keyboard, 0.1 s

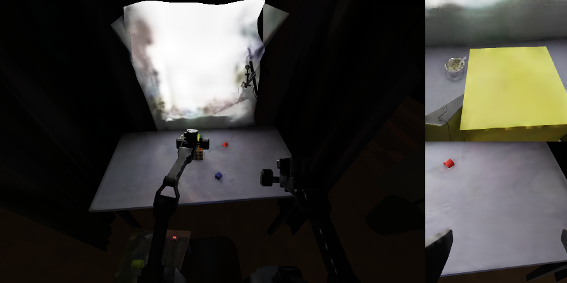R 287 599 405, 2 63 78, 100 0 -2, 86. L -104 731 728, 0 49 87, 100 1 -1, 50. Camera 877, 1 71 70, 100 -1 0

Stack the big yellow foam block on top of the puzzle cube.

L> s1 x13
